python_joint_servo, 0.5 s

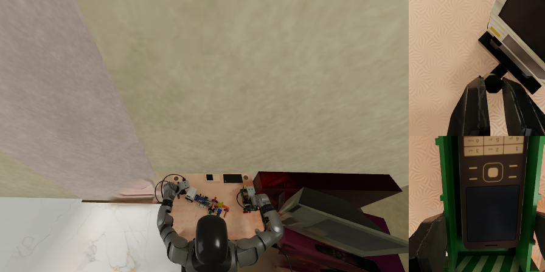R joints -53 -66 45 17 92 66 -14, 299 -261 56, 27 2 -96, 14 -99 1, 64. L joints -53 43 -25 38 9 21 -71, 356 172 45, 19 -46 -87, -93 -37 -1, 13. Camera -55 50 1145, 64 0 -77, 2 -100 2
right.servo_j([-0.920, -1.149, 0.779, 0.295, 1.601, 1.145, -0.248])
right.gripper.move(0.064)
left.servo_j([-0.922, 0.746, -0.437, 0.659, 0.156, 0.365, -1.246])
left.gripper.move(0.013)

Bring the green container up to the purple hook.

right.servo_j([-0.577, -1.458, 0.767, -0.153, 1.319, 0.747, 0.160])
right.gripper.move(0.023)
left.servo_j([-0.921, 0.747, -0.436, 0.658, 0.156, 0.364, -1.245])
left.gripper.move(0.000)
